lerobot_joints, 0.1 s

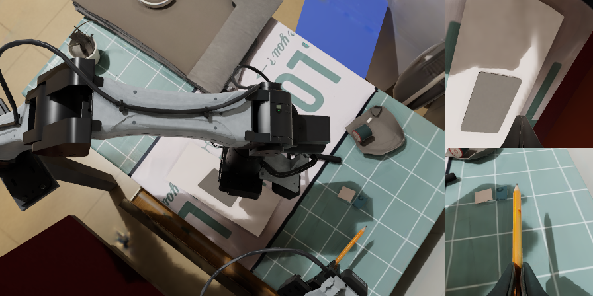R joints 20 85 24 27 7 5, 352 -201 61, 81 17 -56, 21 -98 0, 7. L joints -36 135 117 -82 25 11, 297 6 61, -38 -24 -89, -61 -66 44, 0. Camera 253 -23 822, 9 13 -99, 81 -59 0
{"right_j1.pos": 20.3, "right_j2.pos": 85.2, "right_j3.pos": 23.8, "right_j4.pos": 27.3, "right_j5.pos": 6.8, "right_j6.pos": 4.6, "right_grip.pos": 7, "left_j1.pos": -35.8, "left_j2.pos": 135.4, "left_j3.pos": 116.7, "left_j4.pos": -81.6, "left_j5.pos": 24.8, "left_j6.pos": 10.6, "left_grip.pos": 0}

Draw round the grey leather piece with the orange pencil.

{"right_j1.pos": 22.5, "right_j2.pos": 82.4, "right_j3.pos": 23.0, "right_j4.pos": 24.2, "right_j5.pos": 9.0, "right_j6.pos": 2.0, "right_grip.pos": 0, "left_j1.pos": -35.8, "left_j2.pos": 135.4, "left_j3.pos": 116.7, "left_j4.pos": -81.6, "left_j5.pos": 24.8, "left_j6.pos": 10.6, "left_grip.pos": 0}
